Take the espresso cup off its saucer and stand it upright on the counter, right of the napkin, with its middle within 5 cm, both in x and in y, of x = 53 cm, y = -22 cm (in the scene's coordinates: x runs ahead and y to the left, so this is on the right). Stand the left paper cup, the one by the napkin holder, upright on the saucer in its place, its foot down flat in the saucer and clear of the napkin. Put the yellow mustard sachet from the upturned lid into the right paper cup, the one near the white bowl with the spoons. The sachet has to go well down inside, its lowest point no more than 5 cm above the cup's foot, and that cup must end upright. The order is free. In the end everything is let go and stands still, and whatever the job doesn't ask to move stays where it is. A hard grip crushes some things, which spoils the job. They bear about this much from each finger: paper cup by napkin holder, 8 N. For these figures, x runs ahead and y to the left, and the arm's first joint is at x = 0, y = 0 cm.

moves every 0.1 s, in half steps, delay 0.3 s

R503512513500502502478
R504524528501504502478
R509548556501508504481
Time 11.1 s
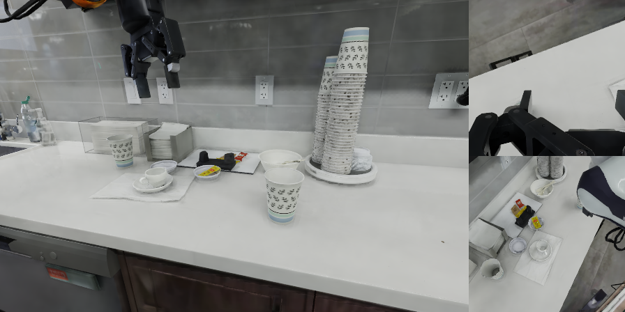C521 R468512359514597481422522558088e363435299

R513568583502512507490
R518590613502516511500
R525604634501520515500
R532612646499522514500
R537616651496522516500
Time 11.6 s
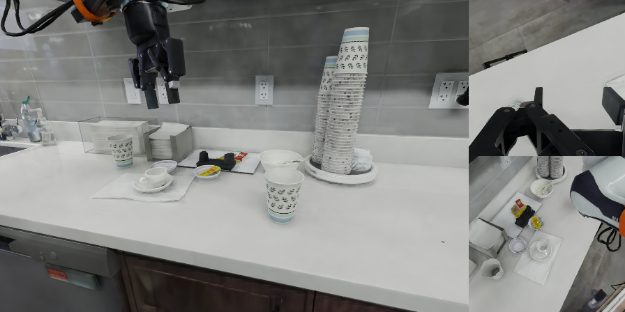C521 R467518365512598481423521560066e367435304

R539618654494522515500
R540616656494522515500
R540614656492524515500
R540614656492524515500
R538610649490524514500
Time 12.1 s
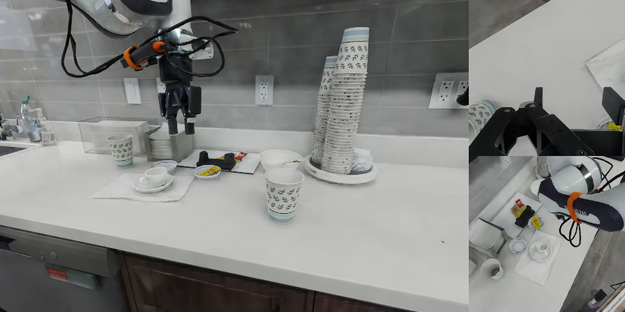C521 R470539388501598479428516568066e385438323

R535606644488522514500
R531592627489520512500
R526578613489518512500
R522558594491516510500
R520544579492514508500
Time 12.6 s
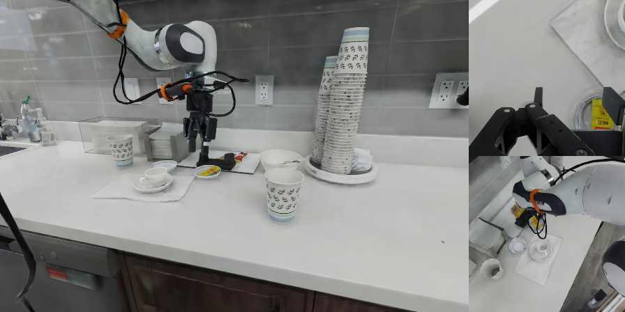C521 R474560412492596475435514575066e403452346

R517530564494510507500
R514522553497510505500
R508516543497508505500
R506512536497508503500
R504506528497506503500
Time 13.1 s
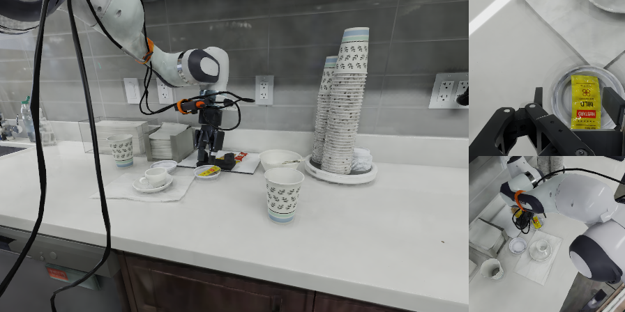C521 R477572426486595470439516578066e411469359

R501500521499506504500
R499498514499506504500
R497494512500506502500
R498494510
R496494507
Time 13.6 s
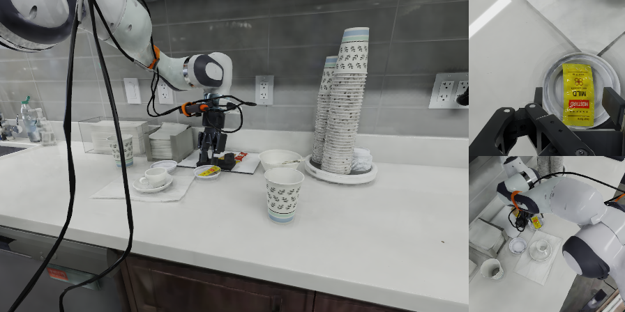C521 R479574430485594469440516579066e414476363

R496496507
R499500506
hold
hold
hold
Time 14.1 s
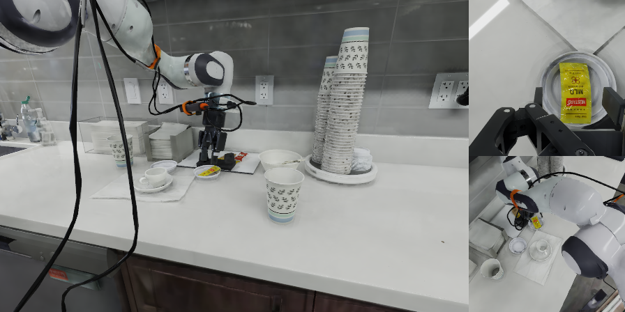C521 R478573431484594470442516580066e414477363

hold
hold
hold
hold
hold
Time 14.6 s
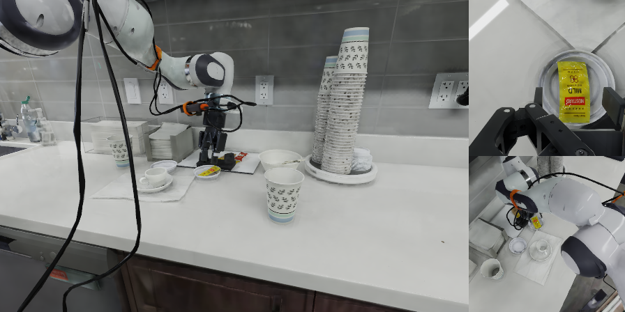C521 R478574431484594470442516580066e414478364

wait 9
R496510499500502500481
R494524501500504500481
R493536502500504500483
R493546502502502500493
R499548506
R502548507
R504542507
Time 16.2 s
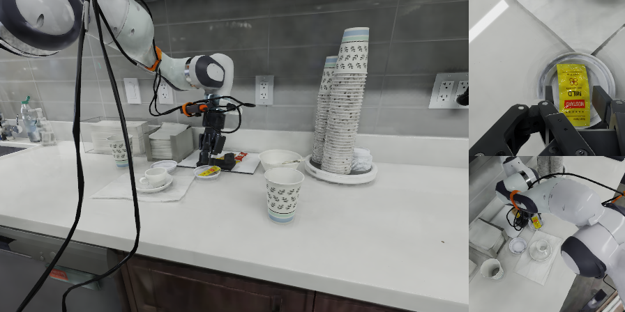C521 R477575431483594469443516581046e415478364

R504536507
R504530507
R504526507
R504522507
R504520507
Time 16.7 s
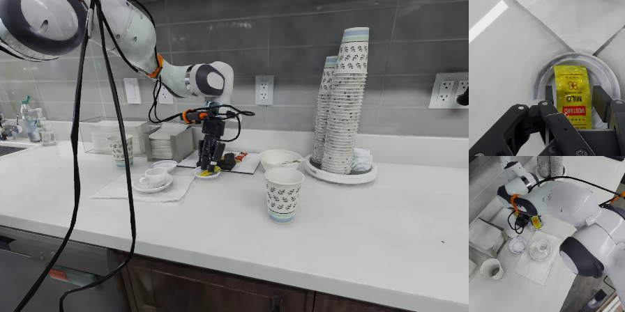C521 R477581430482593469443516581046e415480365

R504518507
R504516507
R503514505
R503508503
R502504500
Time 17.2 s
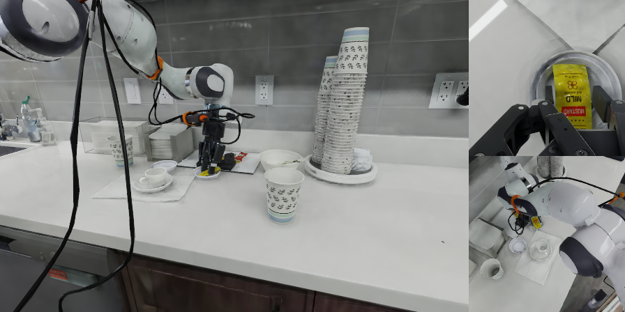C521 R477582431483594470443516581046e415480365

hold
hold
hold
R502502500500502500460
R502502500500502500460
R502502499500500500460
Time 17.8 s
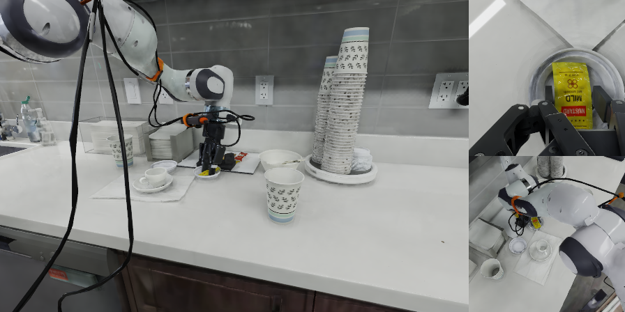C521 R477584431483594470443515581046e415481365

R503502497498500500463
R503502497498500500464
R503502497498500500464
R501502496
R501502496
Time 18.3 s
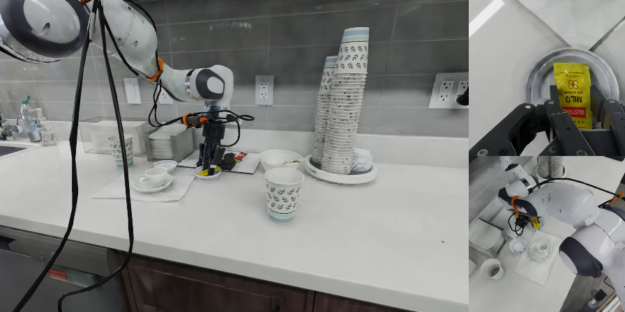C521 R477584432483594471444515581036e415480365

R501502496
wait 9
R501482496
R501464496
R503424495508502494490
R508386494516504485490
R532356462528506476490
R551342428536508472490
R567348387538508470490
R571362361538508470490
R569378352537504468490
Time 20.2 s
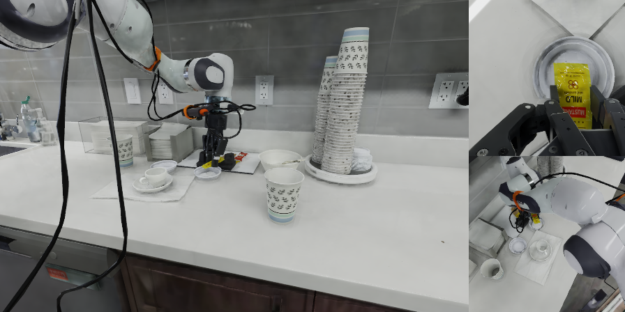C521 R483574432489597479447512584036e413473360

R564388355537504466490
R563400361536502463490
R564406365534502463490
R568424366530504460490
R574436366529504458490
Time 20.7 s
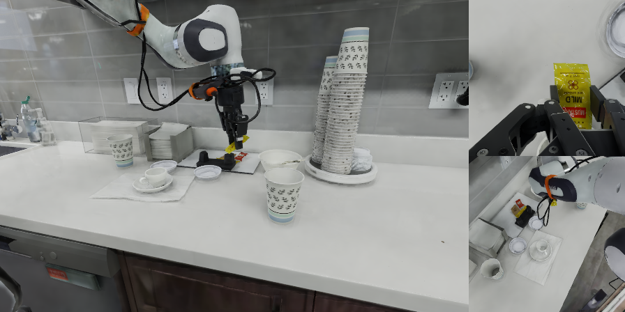C521 R504552411511599500456504590036e406451341

R567456376525504459490
R561470387522502462490
R547480410516500469490
R538482429512500474490
R527480449509498480490
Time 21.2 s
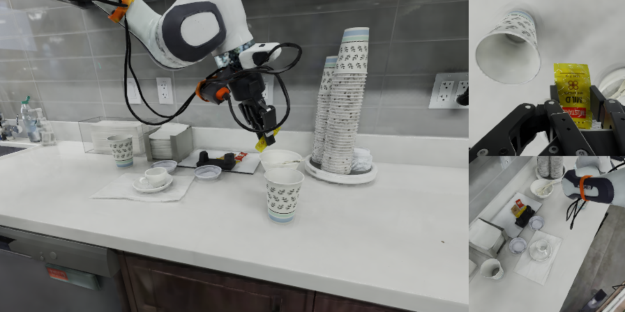C521 R523542386537592515463500593036e400443328

R522478462507498481490
R515480471506496485490
R512482476503496486490
R506484485502496490490
R502484492502496492490
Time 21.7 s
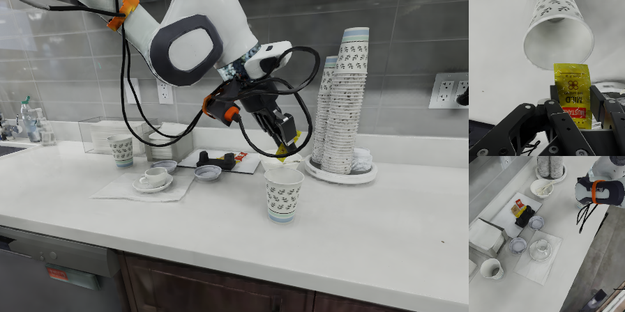C521 R531542373549585519465499594036e401443324

R499484498501496494490
R498484500501496496490
R498484500501496496490
R498484500501496496490
R498484500
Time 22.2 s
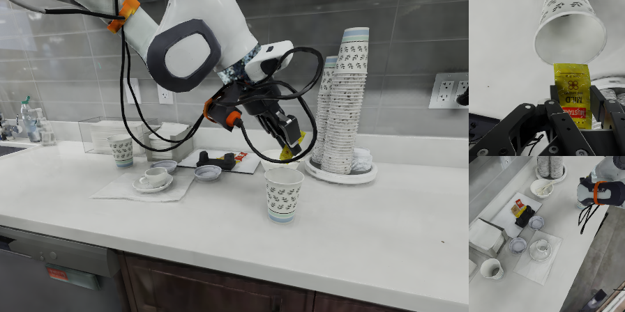C521 R533542371552583519466500594036e401443324

R496486501
R494490501
R492492500
R492496500
R494498501
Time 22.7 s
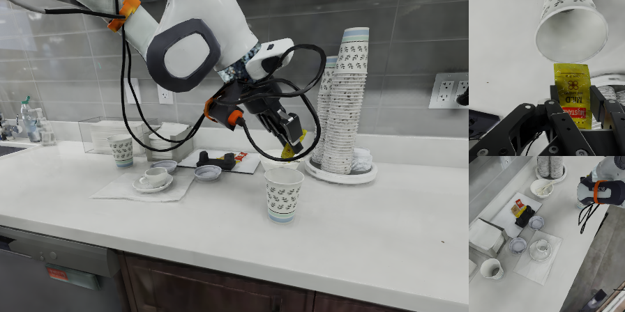C521 R534541371553582520464500593036e401442324

R496500501
hold
hold
hold
hold
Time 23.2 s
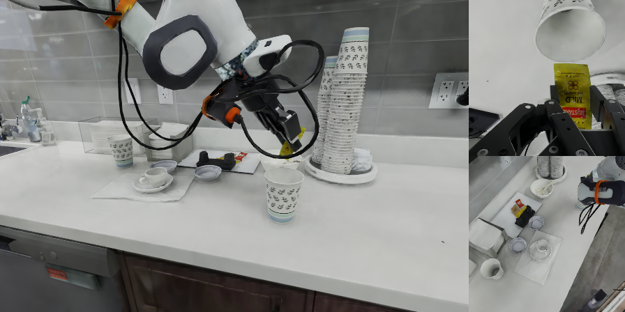C521 R533540371553582521464500593036e400442323

R503520503
R505538503
R507568504
R512590503
R515598499
R517596498
R519578498
R519562498
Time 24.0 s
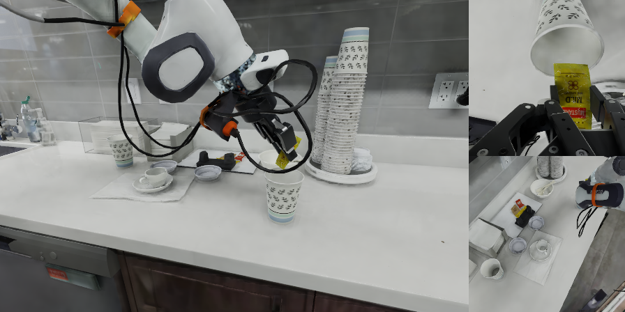C521 R531547372552582521464499593036e402443325

R518546500
R518536500
R518528502
R516524502
R516520502
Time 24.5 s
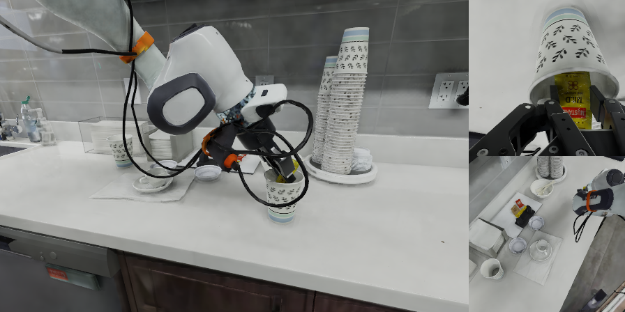C521 R531560371552583521464499593036e409447327

R516518502
R516514500500500498514
R516512500500500498505
R518510500500500498505
R518508502
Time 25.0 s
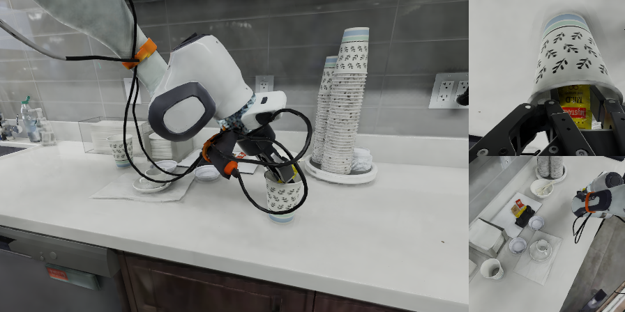C521 R531562371552583521464499593036e410448328

R518508502
R516508502
R514506503
R510504502
R506502501
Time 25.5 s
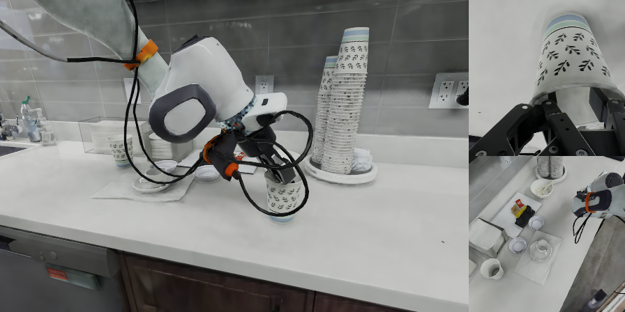C521 R532563371553582521464499593041e411449328

hold
hold
hold
hold
hold
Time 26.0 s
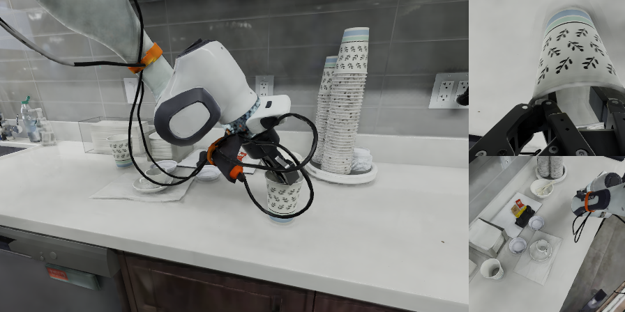C521 R533564371553582521464500593041e412450328

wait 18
R498478500
R498458500
R498424500498498501500
R498396500497496503500
R466388514491490512500
R435392531487484519500
R389434551486482525540
R359476564488484526540
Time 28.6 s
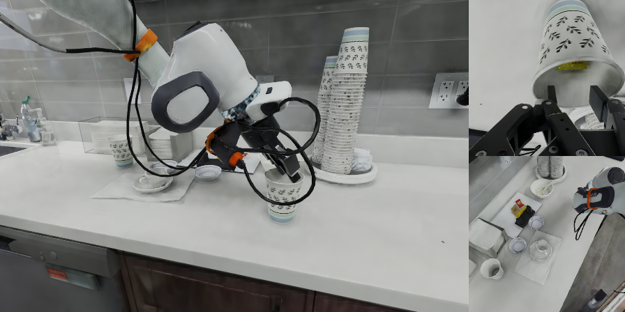C521 R533556371552583521463499593041e408447327

R337514567485484527540
R327534567485484527536
R326538564485486527527
R328534565486486525518
R330528563484486523510
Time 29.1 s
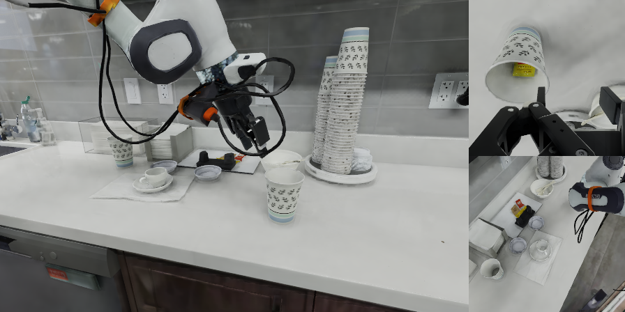C521 R511548382535591521450499587065e394440323

R332526562482486522500
R334524562480486522500
R336524563479486520500
R352522559480488516500
R367522554480490514500
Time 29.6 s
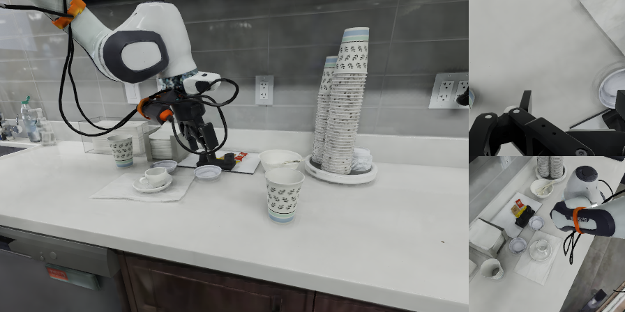C521 R477557397515597516439497579088e386437322

R397516541483492510500
R420512532484496506500
R447508524487498503500
R462508522487500501500
R477506519490502500500
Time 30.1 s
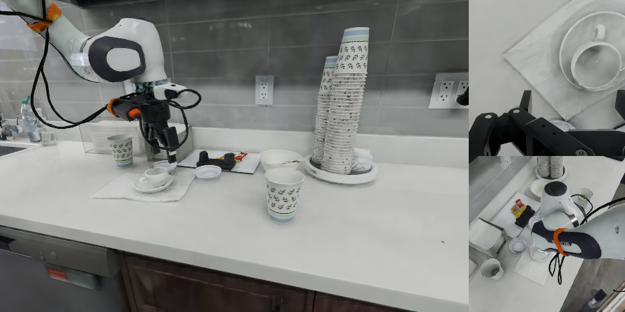C521 R448562408502600507430496572088e382437324

R486506517490502500500
R497504514492504498500
R507502512493506496500
R514502512495506497500
R516500510495506497500
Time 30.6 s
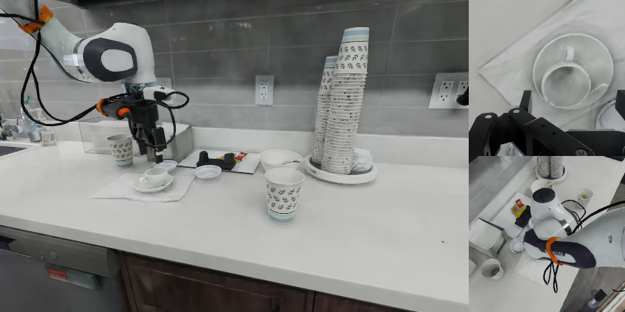C521 R439563411498600503428497569088e381437325

R516500510495506497500
R516500510495506497500
R514500512495506497500
R510502509
R507502506
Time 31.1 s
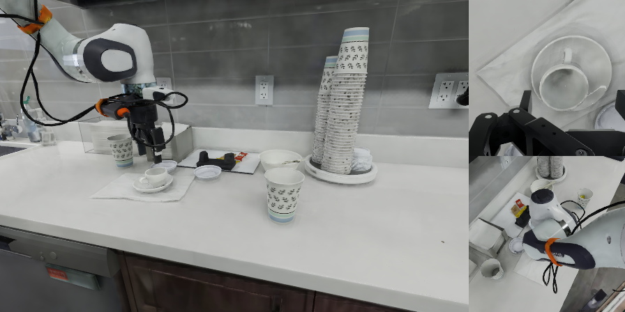C521 R438564411499600502428498569088e381437326

R506502501
hold
hold
R499496498
R496496499
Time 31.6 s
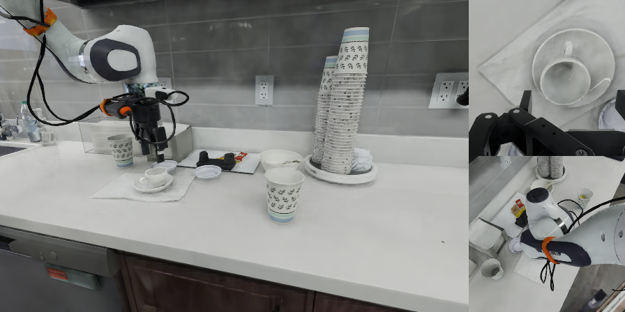C521 R440564412500600500430500571088e382438328

R496496499
R497496497
R499496498
R499496498
R499496498
R499496498
R499498498
R499498498
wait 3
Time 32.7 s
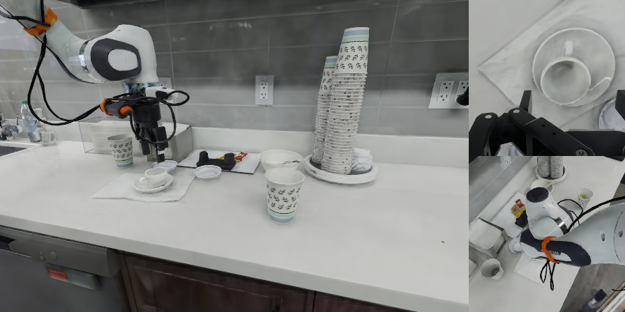C521 R440564413500600500430500571088e382438328

hold
R499522496
R501542494
R503558497
R508572502
R511572507
R512566509
R512554511
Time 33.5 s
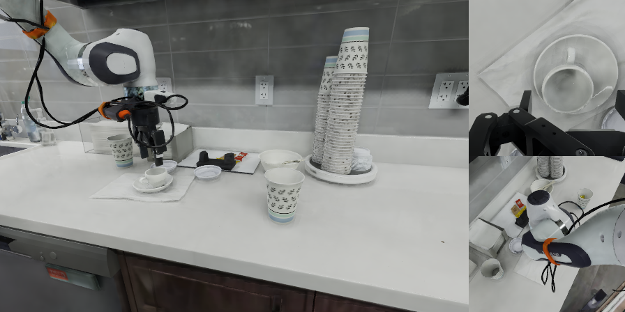C521 R439567411499600499430500571088e383438328

R513544514
R511534513
R512528511
R512518511
R512510511
